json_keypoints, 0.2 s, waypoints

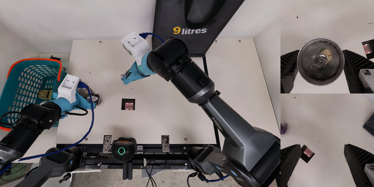R 325 -16 374, 35 30 -89, 63 -77 -1, 78. L 259 206 265, 51 -15 -84, -30 -95 -1, 67. Camera 92 -33 827, 29 1 -96, 0 -100 -1
{"right": {"points": [282.7, -52.2, 480.1, 294.2, 21.5, 374.0, 356.3, -54.3, 373.4]}, "left": {"points": [197.5, 223.7, 366.1, 246.2, 164.1, 264.3, 272.2, 247.2, 265.3]}}

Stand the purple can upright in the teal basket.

{"right": {"points": [282.8, -52.2, 480.1, 294.3, 21.6, 374.1, 356.4, -54.4, 373.4]}, "left": {"points": [198.2, 223.0, 371.3, 247.7, 170.2, 269.0, 269.1, 239.0, 269.3]}}
